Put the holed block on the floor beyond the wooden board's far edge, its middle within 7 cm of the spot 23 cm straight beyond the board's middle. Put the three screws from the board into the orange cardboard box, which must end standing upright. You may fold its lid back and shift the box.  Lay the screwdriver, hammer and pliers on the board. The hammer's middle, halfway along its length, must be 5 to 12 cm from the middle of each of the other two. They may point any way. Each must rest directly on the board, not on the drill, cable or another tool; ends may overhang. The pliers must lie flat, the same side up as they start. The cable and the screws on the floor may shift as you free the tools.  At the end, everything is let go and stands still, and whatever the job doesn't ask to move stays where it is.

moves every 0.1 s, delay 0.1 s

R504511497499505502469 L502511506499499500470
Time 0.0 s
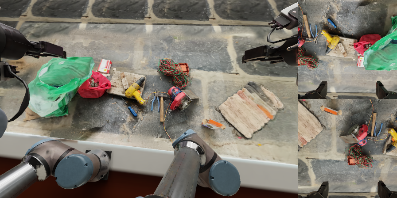C569 R588587319501588547400498505087 L420585325505588547400502507087

R508523495498510504469 L504522511498498500470
R515545489495520507469 L507542522495496499470
R521563485494529510490 L510560532493495499490
R527580481492536512483 L512576540491494499480
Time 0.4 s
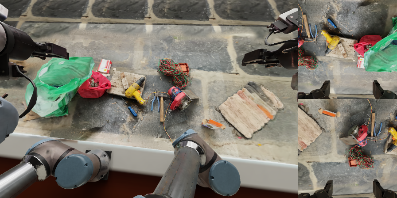C569 R590594318502590544401495515059 L421591328504589545400502505063

R530591478491541514500 L514587545490493499494
R532598476490544515500 L515594548490492499500
R533601475489546516500 L515598550489492499500
R533603474489547516500 L516599550489491499500
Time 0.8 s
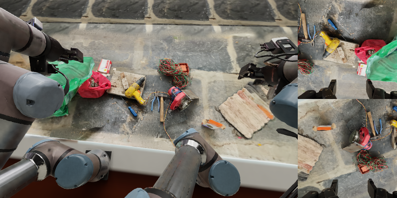C569 R597615313505593536413486548056 L424612339502592538400503499058

R534605474489548516500 L516600550489491499500
R533605474489548516500 L516601550489491499500
R533605474489548516500 L516601551489491499500
R533605474489547516500 L516601551489491499500
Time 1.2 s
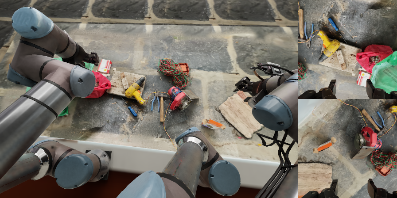C569 R605640307505597526441482579056 L428636352500596529400503491058

R532605474489547517500 L516601551489492499500
R532605474489547517500 L516601551489492499500
R532605473490548517500 L516600552489492498500
R531605473489548516500 L516601552489491498500
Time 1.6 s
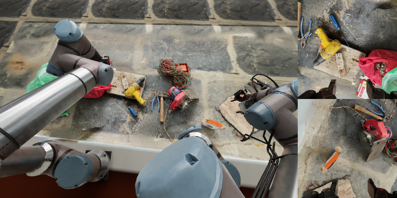C569 R615669300498599515484485597056 L433663365499598519401503483058

R531604473489548516500 L516601552489491498500
R531604474489547516500 L516601552489491499500
R530604474489547516500 L517601552489491499500
R526602476492537513500 L516602551489491499500
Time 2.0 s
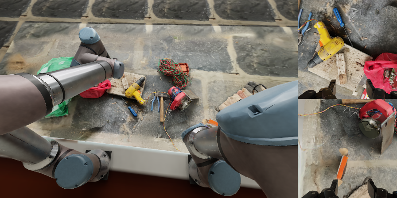C569 R622690295490599510520492598056 L436684376499599511403502476058

R523599478494527509500 L516602549489491499500
R517585482496516506500 L513605544491493499500
R512571485498509503500 L511607539493495499500
R507548490499504502500 L507605530495497499500
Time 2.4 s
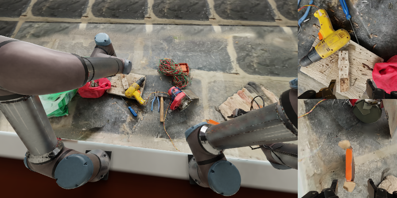C569 R627713290485599507540499591056 L440708388499600502405500470058

R504530493 L505603524497498500500
R502517496 L503588517
R501508498 L501573512
R500504499 L501550508
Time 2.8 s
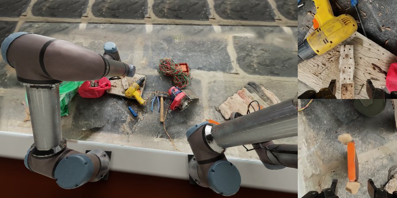C569 R628720289484598507542500591056 L441732393500600500405499469058

R500502499 L500531505
L500517503
L500508502
L500504501
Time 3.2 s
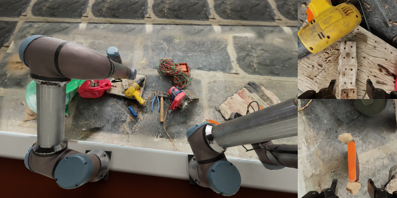C569 R628720288484598507542500591057 L441739394499600499405499468058

hold
hold
hold
hold
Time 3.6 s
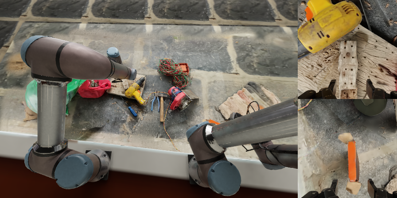C569 R628720288484598507542500591057 L441740394499600500405499468058

hold
R499512504 L502511501
R498524508500501500500 L504523501
R496535509 L505532501
R496541510 L505537501
R494544508 L505537500
R494545507 L503536500
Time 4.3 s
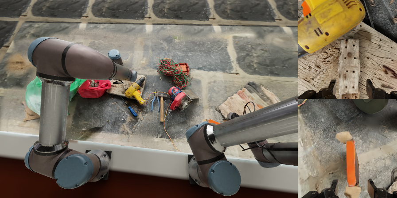C569 R627728290484598507543500590057 L442747395499600500405499468058

R494543506 L502527500
R494541505 L501519500
R495531503 L501511500
R497521502 L501506500
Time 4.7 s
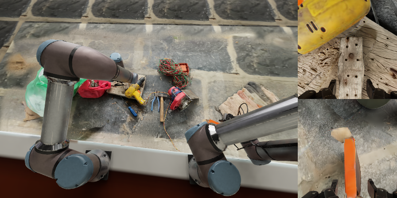C569 R626738291484598507543500590057 L442753395499600500405499468058

R498512502 L501503500
R499506501
R500503501500500500460 L501501499500500499460
R500502501500500500460 L501500499500500499460
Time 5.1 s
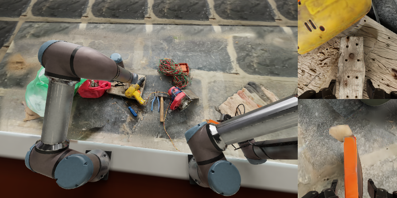C569 R625741291484598507543500590057 L442754395499600500405499468058

R500501501500500500460 L501500499500500500460
hold
R500500501500500500460 L499500499500500500460
R500500500500500500473 L499500499500500500461
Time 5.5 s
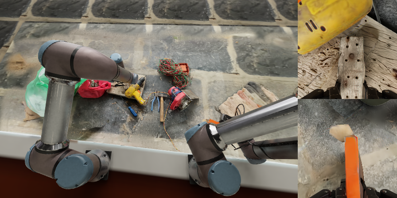C569 R625742292484598507543500590027 L443754395500600500405500468039

R500500500500500500474 L499500499500500500461
R500500500500500500474 L499500499500500500461
R500500500500500500474
R497485500 L497485499
R494470500 L495469499
R481449503500497500490 L497462512500511500490
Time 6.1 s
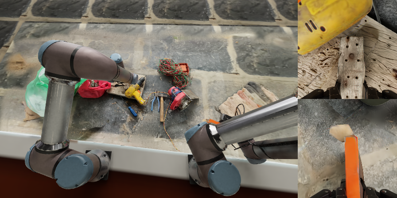C569 R625740292484598507543500590027 L442753394500600500405500468039

R469433505500494500490 L500459527500522500490
R446436512500483500490 L505469544500536500490
R426443518500474500490 L510478558500546500490
R410454523500466500490 L513486567501553500490
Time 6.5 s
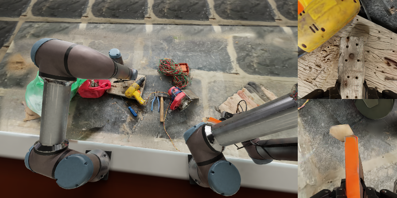C569 R616725294483598506535500594027 L443744401500600500401500488039

R401462526500461500490 L514494571500557500490
R396468527500459500490 L515497573500559500490
R393472527500457500490 L515498574500560500490
R391478527502458500490 L515499574500561500490
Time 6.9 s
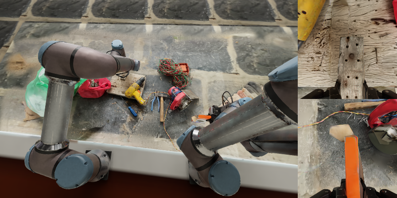C569 R593717301482598501504500600027 L447743418500600500406500535039

R390482526503458501490 L515499574500561500490
R389488526509462505490 L515502572500561500490
R388492526515466509490 L514505569500561500490
R387499525519470513490 L511525556500548500490
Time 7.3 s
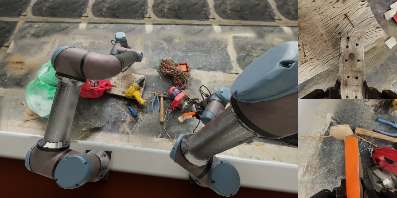C569 R567713308480598499471496595027 L451743436501600500435501576039

R386503523522472516490 L508543545500536500490
R385508521523474518490 L505551529500522500490
R385511520524474518490 L502553517500512500490
R385512519524474519490 L501545509500506500490
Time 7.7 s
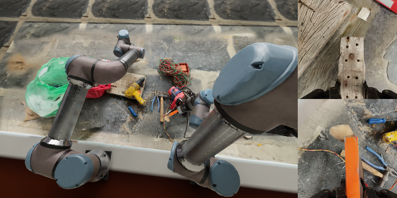C569 R540714315467594511452474584027 L453753446501600499460501591039

R385513518524474519490 L500537504
R385514518524474519490 L499525502
R385514519524475519490 L499516501
R392513517522476518490 L499508501501500500519
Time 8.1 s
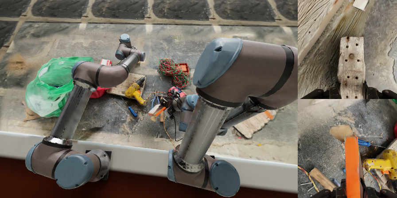C569 R512717320450584520442450564027 L453762447501600499462501592039

R398513515521478517490 L499503501501500500519
R417510511517482513490 L499501501501500500519
R434509509513486511490 L499500500500500501519
R456506505509490507490 L499499500500500501519
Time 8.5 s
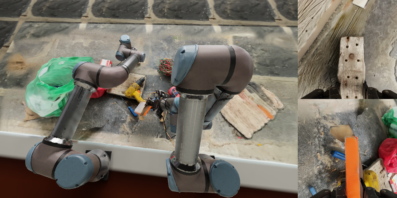C569 R489720324436573523440433544027 L453763447501600500462500592053

R473503503505494504490 L499499500500500501505
R486502501503497502490
R493501501
R497500500
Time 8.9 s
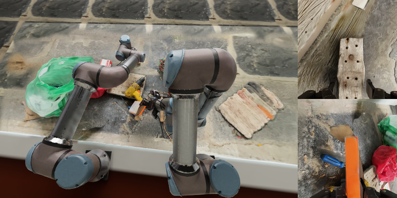C569 R483721325432570523440430538027 L453763447500600500462500592058

hold
hold
hold
hold
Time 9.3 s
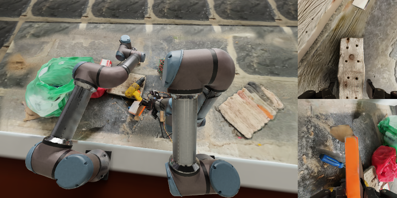C569 R483721325432570523440429538027 L453763447500600500462500592058

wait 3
L500485500
L500470500
L493451490499501501466
L486436479498503502466
L471444456496507504466
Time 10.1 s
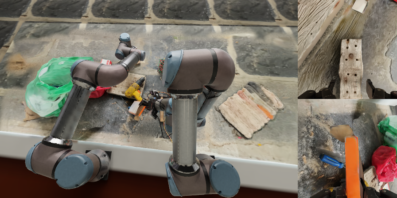C569 R483721325432570523440429538027 L453755446500600499462500593058

L457456436494510506490
L447471421493513507475
L441481410492514508490
L438487405491515509500
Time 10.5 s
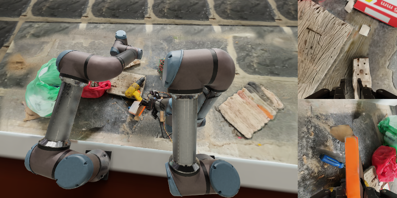C569 R483721325432570523440429538027 L441744428494600494472504596024

L437489403491515509500
L437492403491515509500
L437494404491515509500
L449510424493512507500
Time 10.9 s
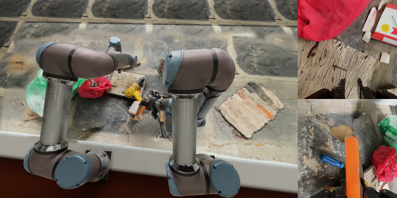C569 R483721325432570523440429538027 L428742408486598489482509598024

L461525444495508505500
L474532465497505503500
L483535479499503502500
L489529487
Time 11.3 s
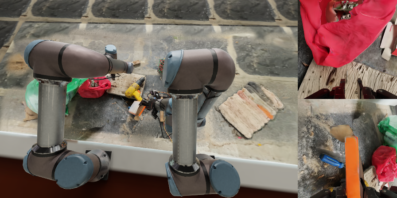C569 R483721325432570523440429538027 L419746396481597486488512599024

L493520492
L496512496
L497507497
L498505498
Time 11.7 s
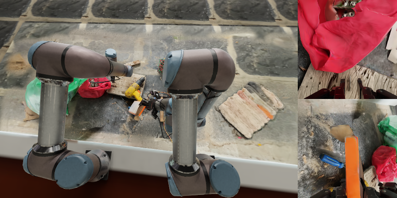C569 R483721325432570523440429538027 L418751394481597486489512599024

L498504498
L498503499
L499502499
hold
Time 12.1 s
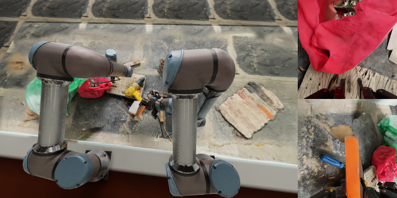C569 R483721325432570523440429538026 L417752394481597486489512599024

hold
hold
hold
L500500500500499500490
L500502500500499500490
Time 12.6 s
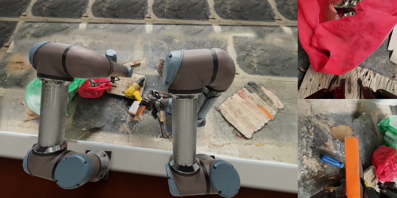C569 R483721325432570523440429538026 L417752393480597486489512599024

L500503500500500500490
L499505500
L499506500500500500495
L499506500
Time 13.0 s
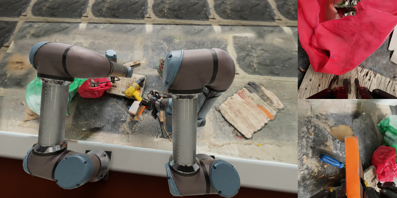C569 R483721325432570523440429538026 L417753393480597486488512599014

L499505500
L499505500
L499505500
L499505500
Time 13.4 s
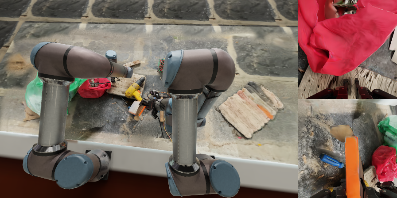C569 R483721325432570523440429538026 L417754393480597486488512599014

L499504500
L500504500
L500503500
L500503500500500500486
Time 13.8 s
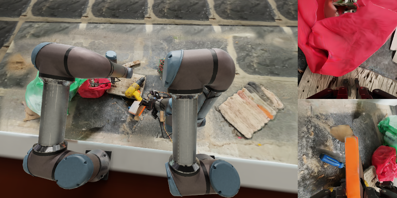C569 R483721325432570523440429538026 L417755393480597486488512599014

L500503501500500500486
L500503501500500500486
L500503501
L500502500500500500493
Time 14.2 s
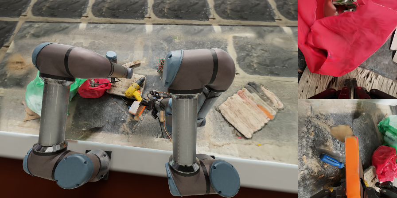C569 R483721325432570523440429538026 L417755393480597486488512599002

hold
hold
hold
L500500500
hold
L500499500
L500498499
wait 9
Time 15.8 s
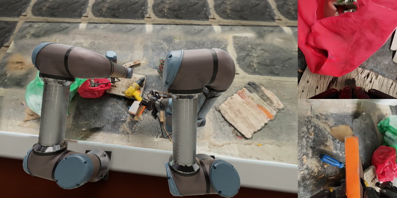C569 R483721325432570523440429538026 L417755393480597486488512599002

hold
L502490502
L504479503
L504462502
L504449501
L509434489501496499498
